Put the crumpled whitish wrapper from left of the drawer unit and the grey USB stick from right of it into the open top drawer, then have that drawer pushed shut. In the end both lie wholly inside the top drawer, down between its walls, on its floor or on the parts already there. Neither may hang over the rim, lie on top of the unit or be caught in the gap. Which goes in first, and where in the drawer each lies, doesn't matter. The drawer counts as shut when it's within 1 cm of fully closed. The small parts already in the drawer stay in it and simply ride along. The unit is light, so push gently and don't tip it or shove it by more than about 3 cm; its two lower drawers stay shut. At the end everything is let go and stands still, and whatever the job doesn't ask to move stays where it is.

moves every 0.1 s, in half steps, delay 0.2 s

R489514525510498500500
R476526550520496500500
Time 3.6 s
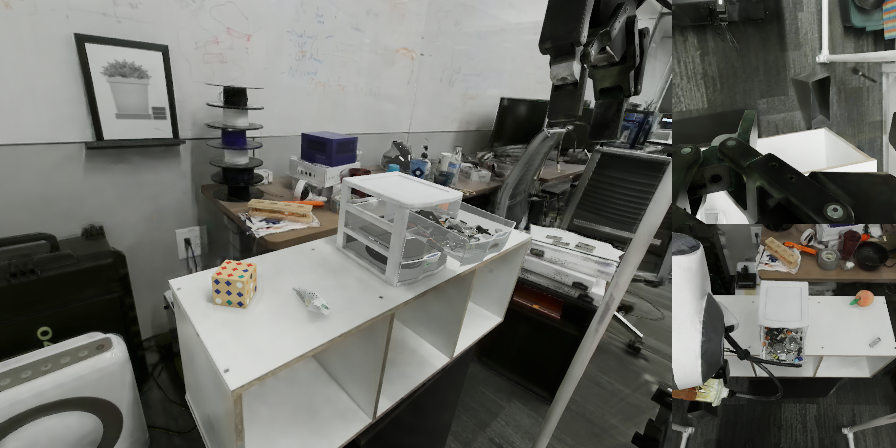C523 R553507319496596471416481449088e652429269

R469534564526494498500
R465542573530494497500
R462544580532494497500
R466540577530496497500
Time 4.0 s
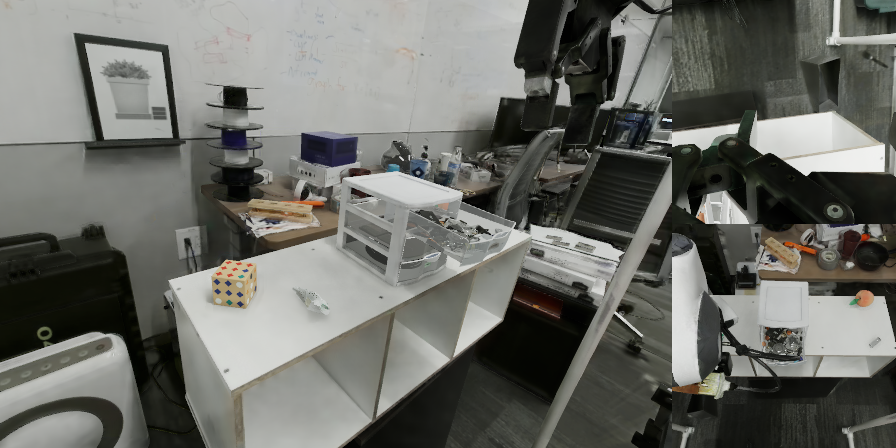C523 R550510325496598479417485446088e650429270

R464540580530496497500
R464538578530496497500
R465534573528498498500
R473524553522500497500
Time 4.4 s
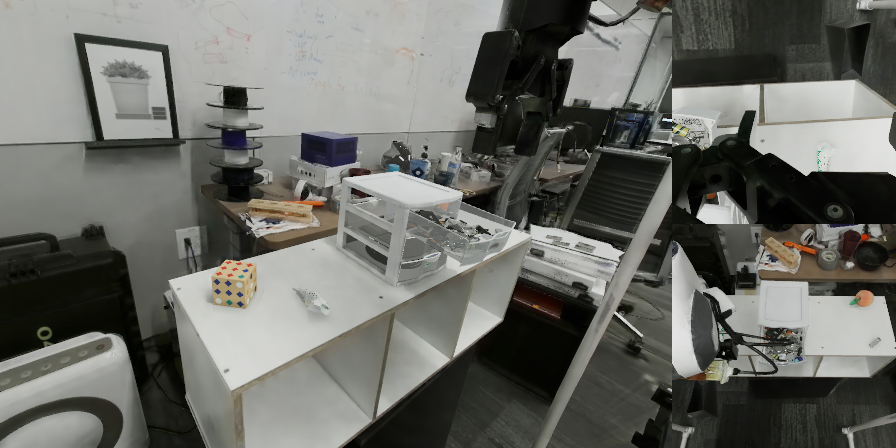C523 R545517337497600495419495441088e645428274

R477518546518500498500
R479514544518500498500
R480512541516500498500
R482510537514500499500
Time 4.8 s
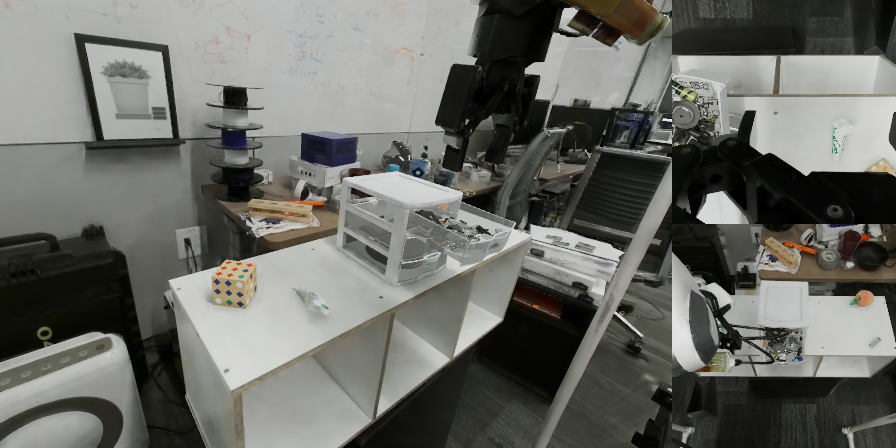C523 R542522345498600506421502439088e641428277

R483508533512500499500
R484506530510500500500
R486504528510502500500
R485504526510502500500
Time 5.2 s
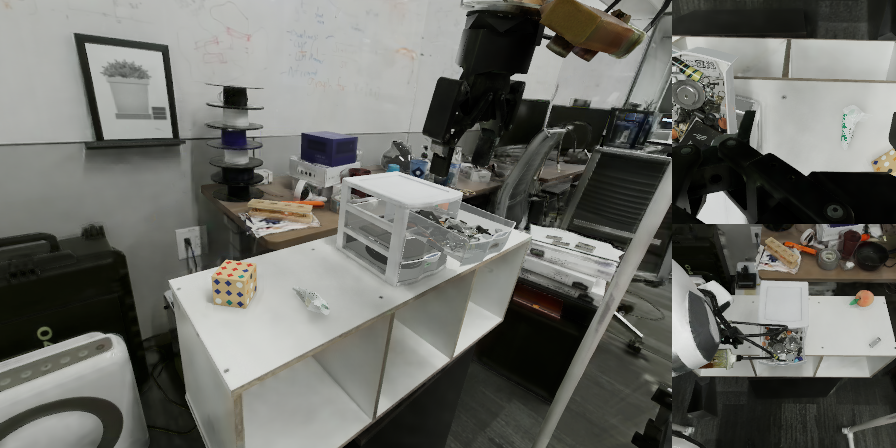C523 R540524349498599512421506438088e639428278

R485504526510502500500
R486504521508502500500
R489500517506502501500
R491498514
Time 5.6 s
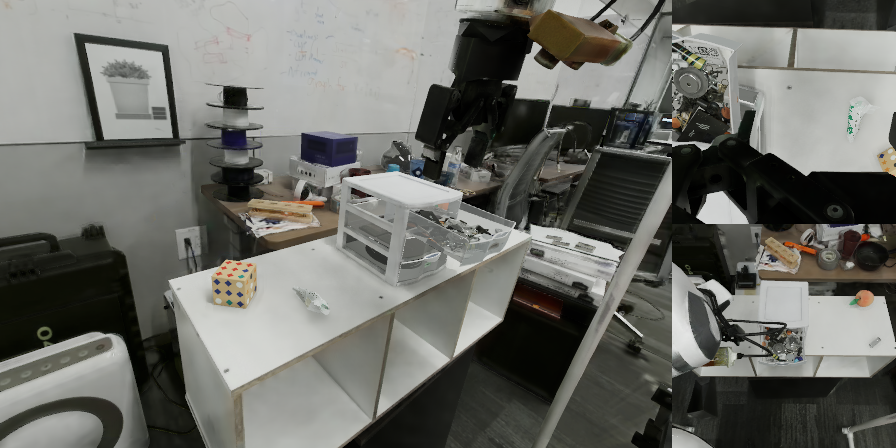C523 R539525351498599516422508438088e638429280

R492496512
R494496510
R494496510
R494496510
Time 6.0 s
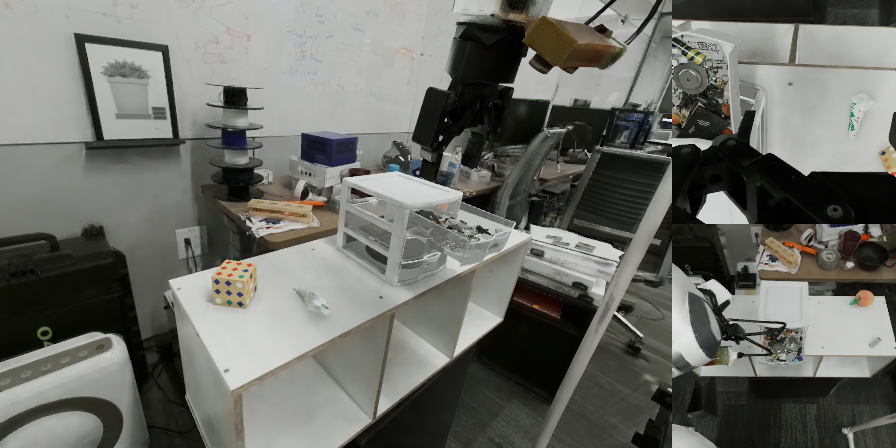C523 R538525352498599516422509438088e638429280

R495496507
R495498505
hold
hold
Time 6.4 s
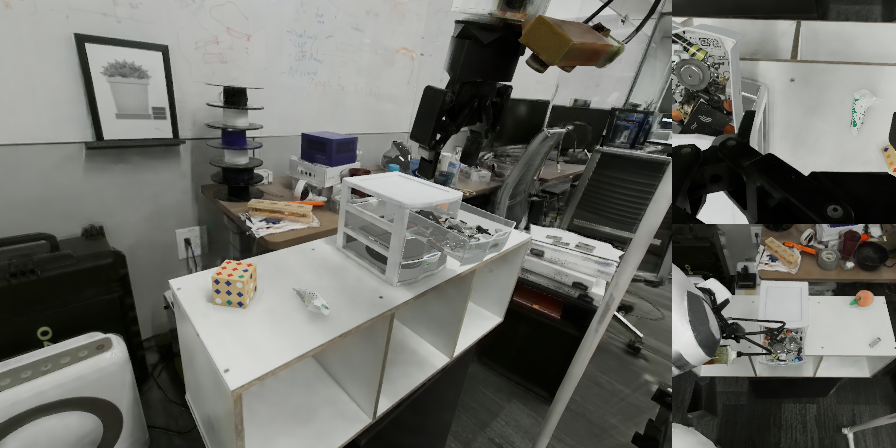C523 R537525353498598518421510439088e637429280

hold
hold
hold
hold
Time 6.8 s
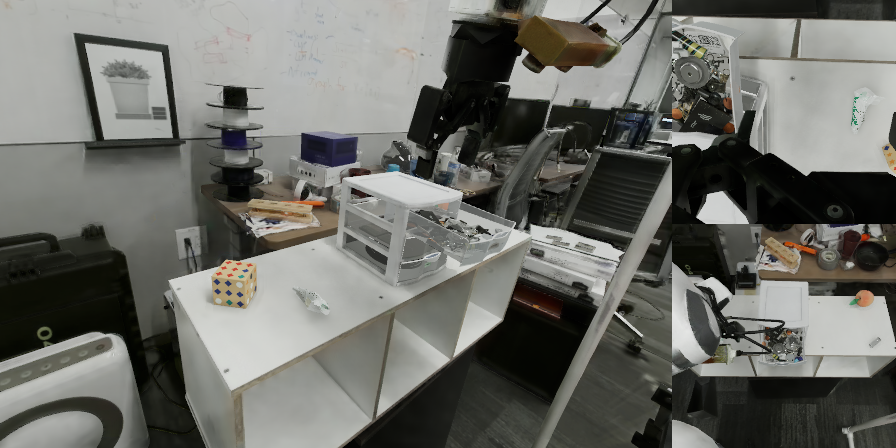C523 R537525354498598518421510439088e636429281

R483522506498500498500
R464544512496500499500
R447564518494502499500
R452558517494502499500
R447562520492502500500
R444562523492502500500
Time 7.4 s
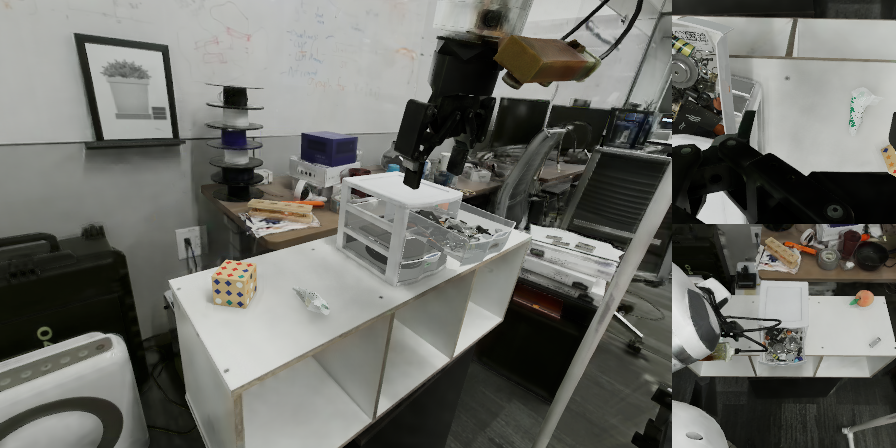C523 R533530355499599517421509440088e633430285

R438566524492502500500
R449550520494500499500
R447554518494500499500
R443558519494502499500
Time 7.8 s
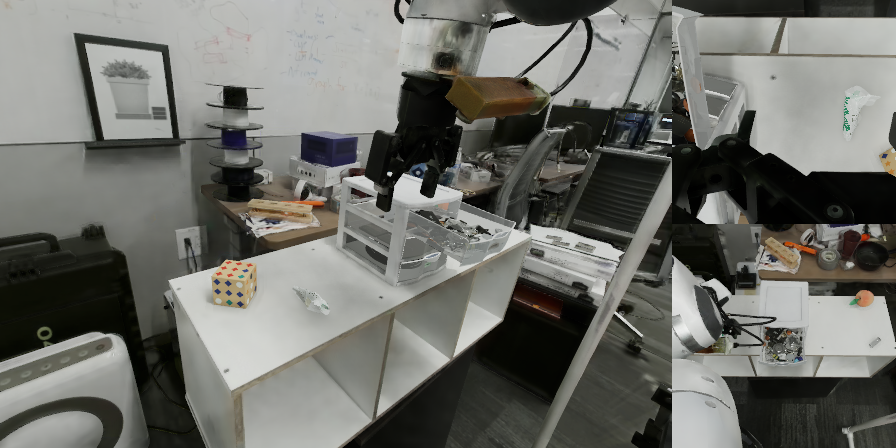C523 R526539357499599513420507440088e625433293

R435566521492502500500
R448552516494502499500
R444558516494502499490
R440560517494502499490
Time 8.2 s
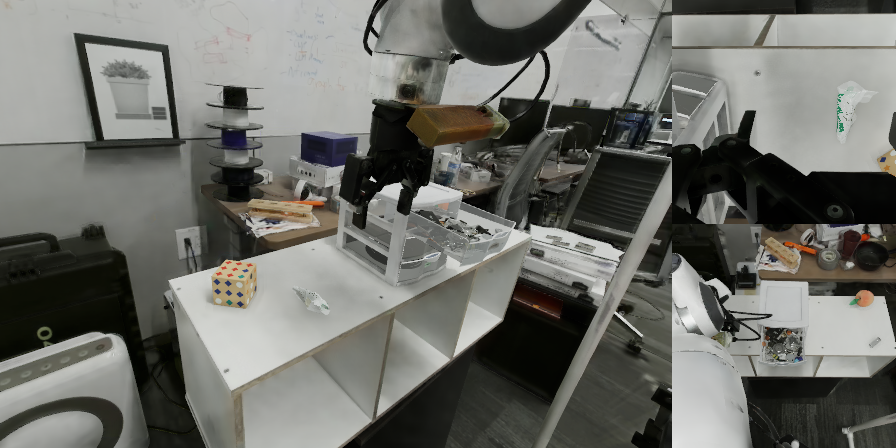C523 R519548360499600510420505440088e618437301

R433566519494500499492
R446552514
R444558516496500499492
R443562519496502499492
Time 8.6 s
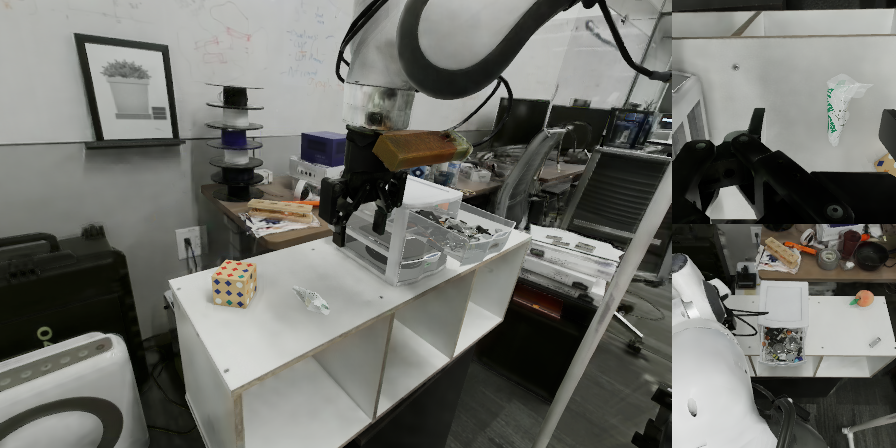C523 R511558363499600505420503441078e610444309

R439564522496502499492
R449556518
R458554515497502497500
R470548513
